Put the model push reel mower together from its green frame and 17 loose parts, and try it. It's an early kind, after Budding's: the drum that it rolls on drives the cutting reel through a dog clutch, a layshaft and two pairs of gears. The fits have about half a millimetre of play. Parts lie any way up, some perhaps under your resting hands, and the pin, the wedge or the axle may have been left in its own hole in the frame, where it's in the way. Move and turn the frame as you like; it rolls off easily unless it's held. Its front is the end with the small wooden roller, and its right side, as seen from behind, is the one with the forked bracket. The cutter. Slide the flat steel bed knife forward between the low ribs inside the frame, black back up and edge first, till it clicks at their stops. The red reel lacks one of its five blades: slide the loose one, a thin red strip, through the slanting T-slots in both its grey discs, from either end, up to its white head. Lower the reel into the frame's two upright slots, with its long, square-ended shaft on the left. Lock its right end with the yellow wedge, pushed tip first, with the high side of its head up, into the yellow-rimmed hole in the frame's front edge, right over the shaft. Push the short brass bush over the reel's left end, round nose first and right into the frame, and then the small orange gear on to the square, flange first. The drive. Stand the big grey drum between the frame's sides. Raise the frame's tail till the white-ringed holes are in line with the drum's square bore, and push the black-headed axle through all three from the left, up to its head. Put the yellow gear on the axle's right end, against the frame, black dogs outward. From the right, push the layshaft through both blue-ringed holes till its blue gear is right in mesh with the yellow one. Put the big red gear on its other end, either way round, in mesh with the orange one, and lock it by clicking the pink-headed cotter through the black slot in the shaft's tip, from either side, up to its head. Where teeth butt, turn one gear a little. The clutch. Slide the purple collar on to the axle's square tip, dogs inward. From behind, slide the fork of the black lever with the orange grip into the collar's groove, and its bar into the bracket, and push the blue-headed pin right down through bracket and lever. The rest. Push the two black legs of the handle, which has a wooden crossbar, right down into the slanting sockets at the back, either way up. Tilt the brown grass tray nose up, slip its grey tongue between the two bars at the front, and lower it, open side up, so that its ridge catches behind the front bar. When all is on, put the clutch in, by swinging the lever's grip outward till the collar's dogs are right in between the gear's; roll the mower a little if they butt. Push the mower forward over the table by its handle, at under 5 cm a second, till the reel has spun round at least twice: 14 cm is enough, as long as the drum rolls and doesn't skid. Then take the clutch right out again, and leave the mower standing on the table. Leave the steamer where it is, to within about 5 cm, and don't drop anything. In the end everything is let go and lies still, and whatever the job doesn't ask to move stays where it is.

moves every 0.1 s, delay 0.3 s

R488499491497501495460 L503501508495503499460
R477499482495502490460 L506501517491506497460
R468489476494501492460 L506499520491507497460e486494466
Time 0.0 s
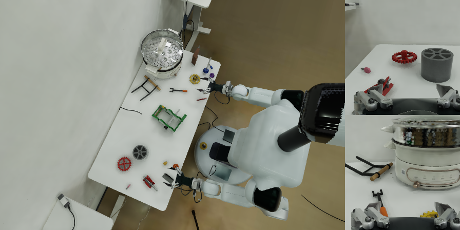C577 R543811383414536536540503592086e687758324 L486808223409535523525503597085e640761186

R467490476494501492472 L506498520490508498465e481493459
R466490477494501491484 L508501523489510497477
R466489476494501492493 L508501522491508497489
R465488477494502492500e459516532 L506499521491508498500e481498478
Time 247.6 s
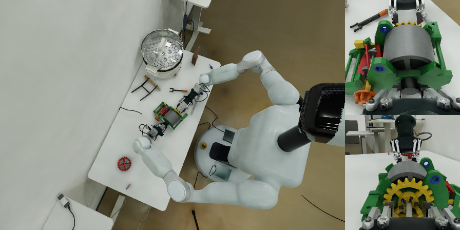C577 R509820332435526429426499567047e626739386 L487823310545571554573506432028e512733210

R518497521518495506500e523485507
R518497522517495506500
R519498521517494505500
R518498521517494505500
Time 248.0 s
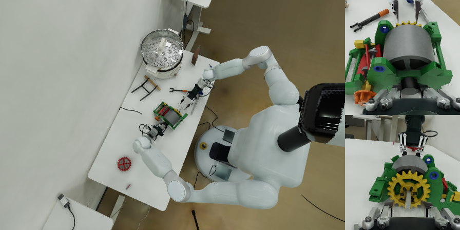C577 R517819341438538432422478559047e633731390 L487823310545571554573506432028e512733210

R517497521517493505500
R518498520517492505500
R517497521516492505500
R517497521516491504500
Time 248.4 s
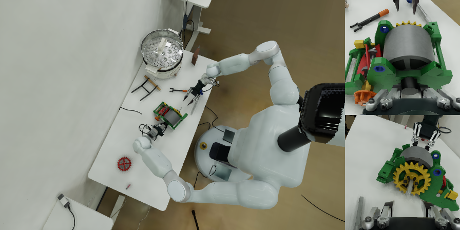C577 R523819349441550436420458542047e639724393 L487823310545571554573506432028e512733210

R517498521517491504500
R516496521516491504500e515487501
R517497521516490503500e514488501
R517498521516490503500
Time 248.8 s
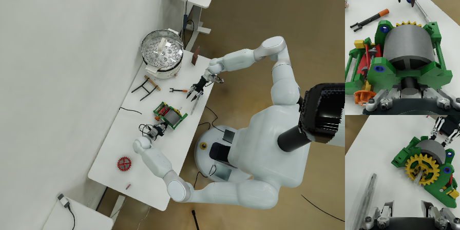C577 R529818355445559441419446522047e644719394 L487823310545571554573506432028e512733210

R518498520515489503500
R517497520515489503500
R516497521515489503500
R517496521515488503500
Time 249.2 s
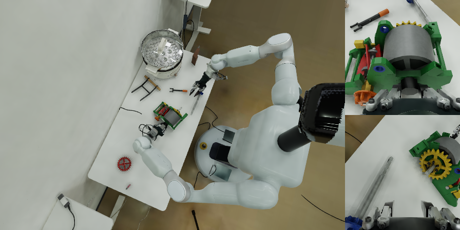C577 R536817362451569447420440496047e648714395 L487823310545571554573506432028e512733210

R517497521514488502500
R517497521514488501500
R516497521514487501500
R516496521514487501500
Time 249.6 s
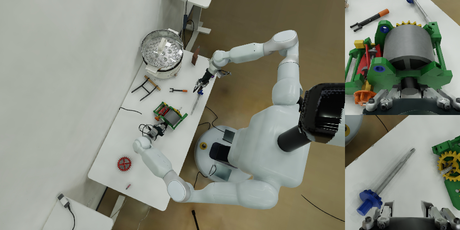C577 R543816371457579456427441466047e652708395 L487823310545571554573506432028e512733210

R516496521514487501500
R517496520513486500500
R517497521512486500500
R516497521512486500500
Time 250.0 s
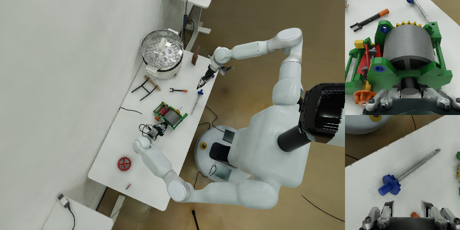C577 R548815377463585463436448443047e654705395 L487823310545571554573506432028e512733210

R517497521512485499500
R516497521512485499500
R517497522512485498500
R516495522511485497500
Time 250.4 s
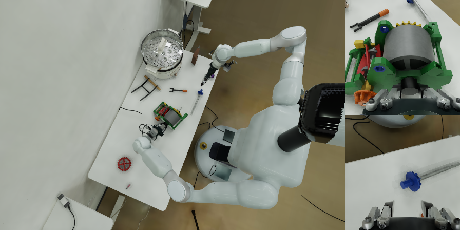C577 R554815384470591471452459422047e656701395 L487823310545571554573506432028e512733210

R514493522510484496500
R514492524511483496500e483468504
R516492528513480495500e481466504
R520490535515477494500e484465503
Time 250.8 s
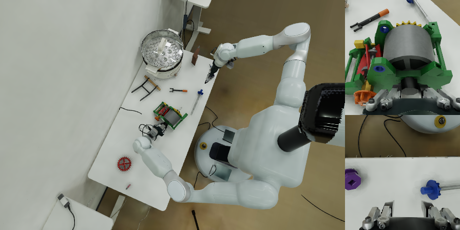C577 R561815390476595480469473409047e654693395 L487823310545571554573506432028e512733210

R523490539516476494500e488468501
R521491537515478494500e490472500
R509493519508490497500
R507498511505492498500
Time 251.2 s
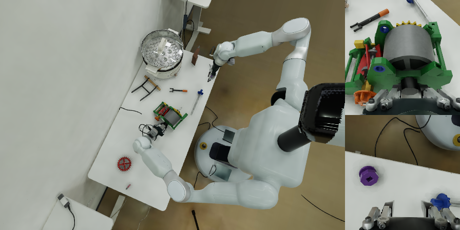C577 R568814399488599490496490401047e651686396 L487823310545571554573506432028e512733210

R511502512505490497500e479476500
R511503512505490496500e471469500
R510500512504494496500
R506504507502498498500
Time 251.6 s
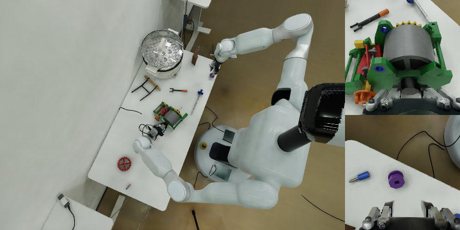C577 R571813404491600496511497401047e646679396 L487823310545571554573506432028e512733210

R504508506e484491500
R504509505e481489500
R507508507
R506509506501499499500
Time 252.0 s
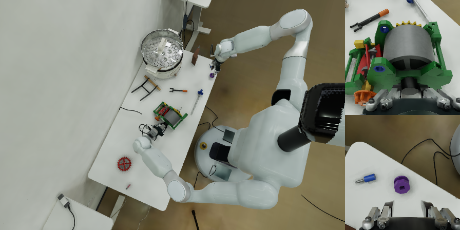C577 R572814405493600498514499401047e640673396 L487823310545571554573506432028e512733210

R504509505
R503505504e491498500
R502502503e492496500
R503501504
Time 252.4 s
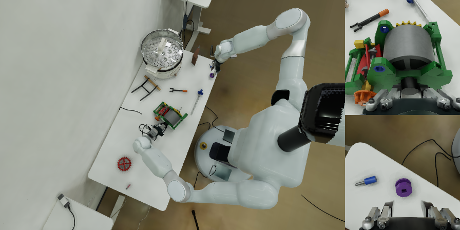C577 R574817407494600499515499401047e636672396 L487823310545571554573506432028e512733210

R502501503
R501501503
R501502503
R501501502
